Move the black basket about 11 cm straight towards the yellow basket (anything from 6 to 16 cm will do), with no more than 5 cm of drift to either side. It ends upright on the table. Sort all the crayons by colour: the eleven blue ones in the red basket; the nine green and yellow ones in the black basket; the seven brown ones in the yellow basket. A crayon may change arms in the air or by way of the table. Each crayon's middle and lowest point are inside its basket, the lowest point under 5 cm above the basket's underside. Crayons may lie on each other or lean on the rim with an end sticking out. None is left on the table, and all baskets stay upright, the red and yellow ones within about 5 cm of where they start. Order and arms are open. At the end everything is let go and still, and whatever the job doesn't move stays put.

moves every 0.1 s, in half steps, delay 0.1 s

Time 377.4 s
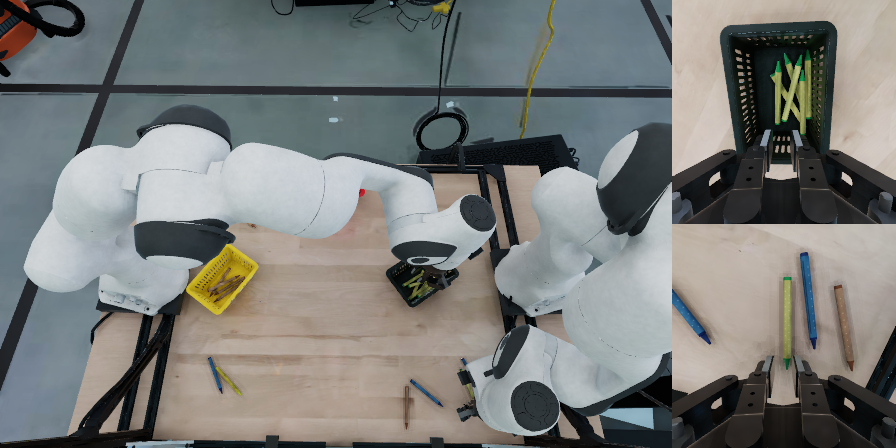C565 R579748254506600502595493532018e595585297 L547729326488599501552507415018e450611318

L497508500
L503506497
L506506497
L506506497
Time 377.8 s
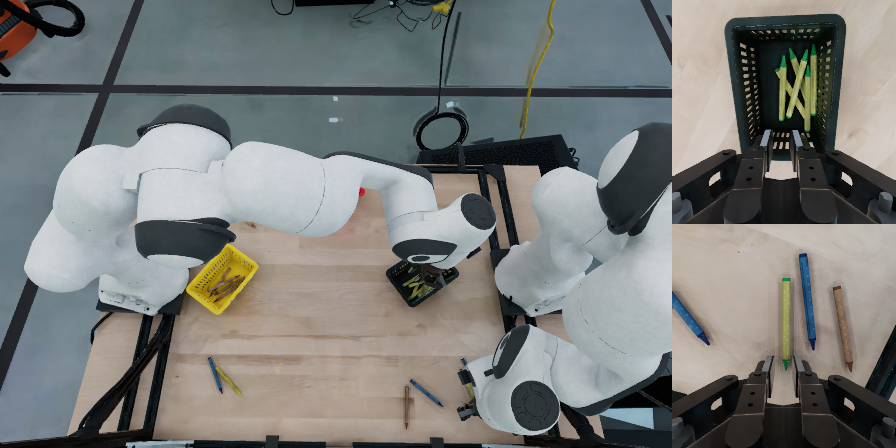C565 R579747254506600502595493532018e595585297 L547730326486599500552508415018e450611318

L504506498
L503506500
hold
hold
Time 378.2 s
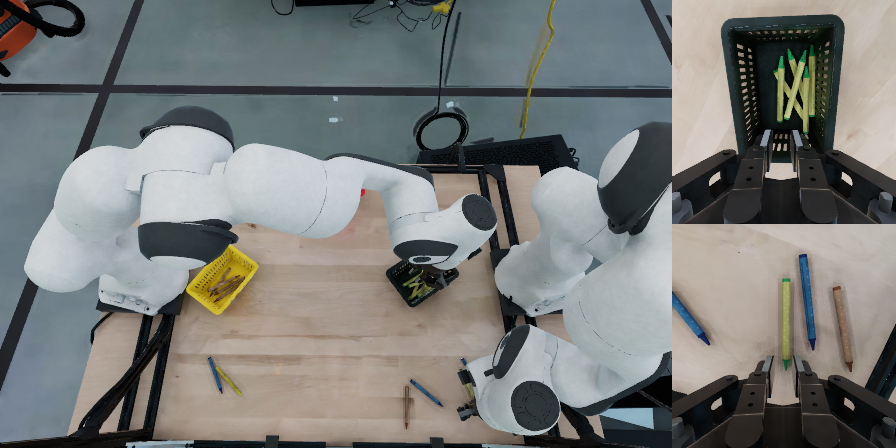C565 R579747254506600503595493532018e595585297 L547730326486599500552508415018e451612318

hold
hold
hold
hold
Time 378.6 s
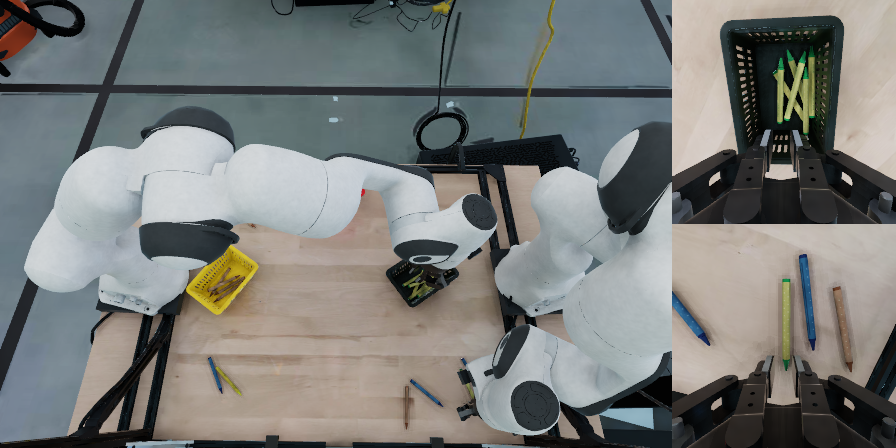C565 R579747254506600503595493532018e595585297 L547730326486599500552507415018e451612318

R503506500496500507500 L502500524500500497510
R503512500495498514500 L505502551498502496510
R504516498495500514500 L508504575500504494508
R510518495495500509500 L511506592500506492500
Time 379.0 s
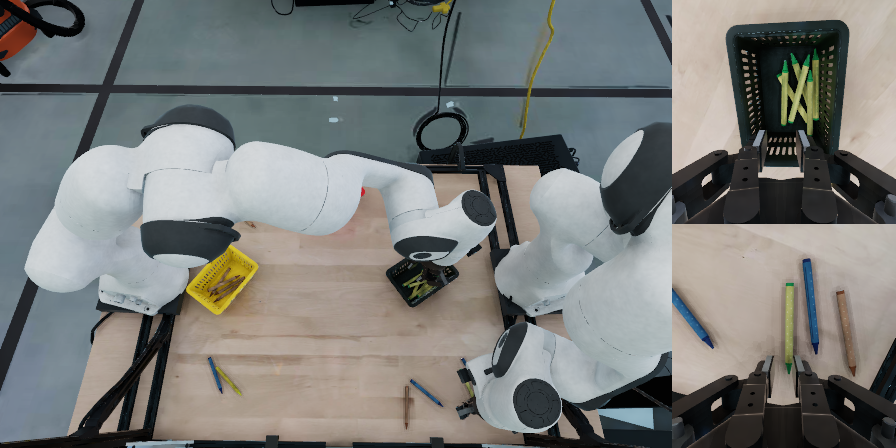C565 R578748255502600502595497532018e596585296 L547730331486599500551507414028e451612320

R510520493496500504505 L513508596502506489500
R501522493496500502505 L514510594502508489500
R497520494 L512512590504508487500
R498518493 L512514590504508487500
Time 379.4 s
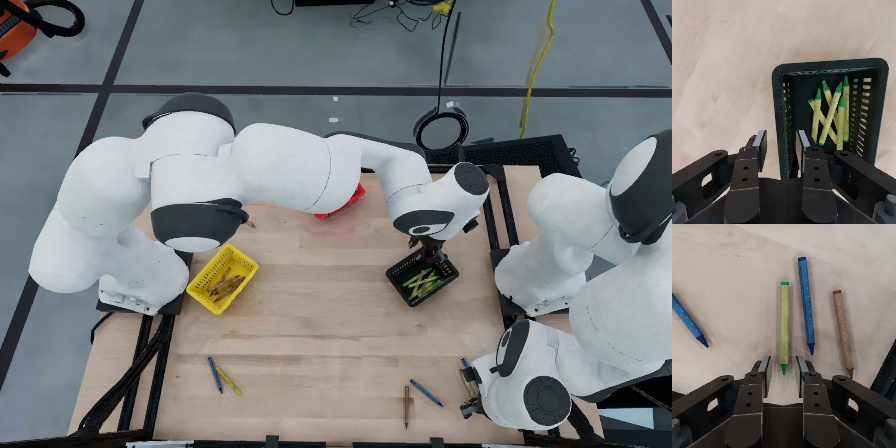C565 R579749255501600502595499532023e598586295 L549731345490599499548504412028e452612325

R498516493 L512516590504508487500
R498514490 L511518592504508487500
R498514490 L511520592504508487500
R498514493 L512520590504508487500
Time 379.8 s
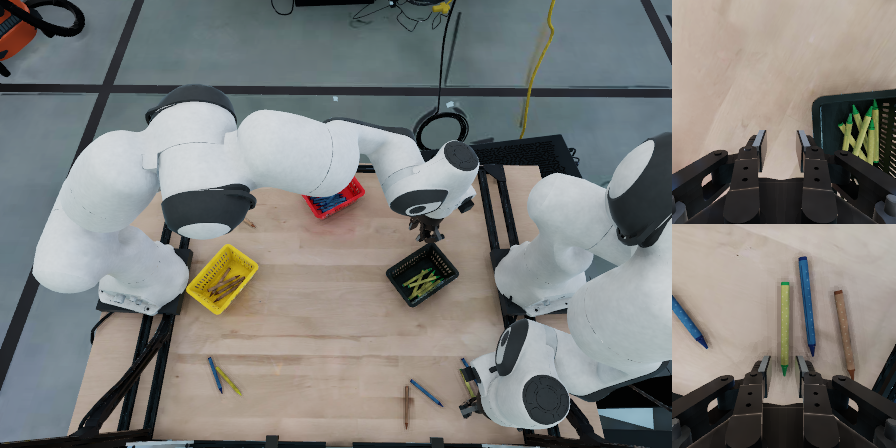C565 R579749255501600501595499533023e597586294 L550733359494600500545503411028e452614330

R500512494 L512520590505510486500
R500508494 L515520590505510486500
R498502493 L518518590505510486500
R498500493 L518518590504510487500
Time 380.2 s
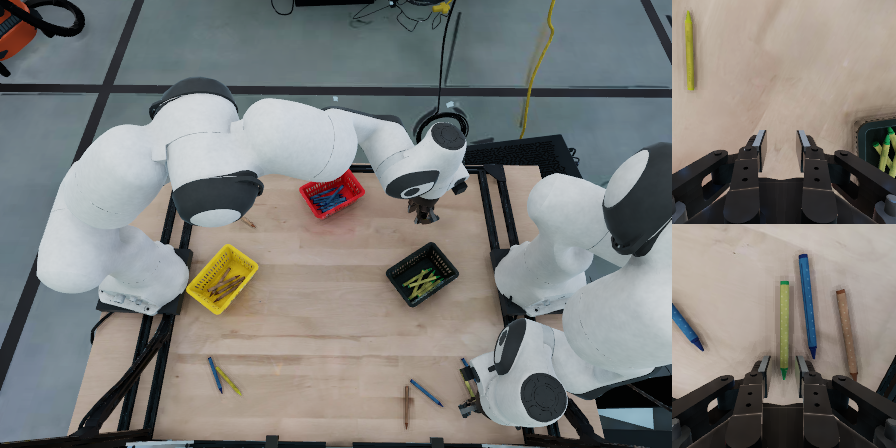C565 R579751255501600500595499532023e596588292 L551735375500600501540501409028e453616336

R497498494 L521518590504508487500
L522518588504508487500
L524520587504508487500
L524520587504508487500
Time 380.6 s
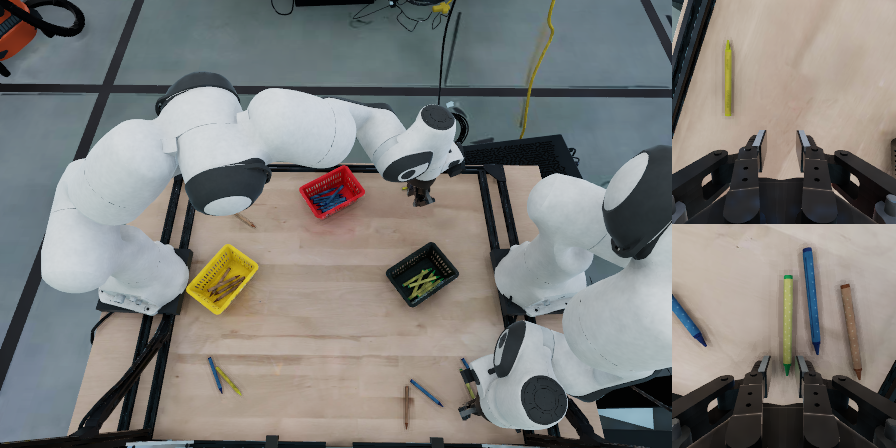C565 R579751254500600500595500532023e596588291 L552737387504600502537500407028e454619342

L524522587504508487500
L525524582505508488500
L524520560504506490500
L523530543504506493500
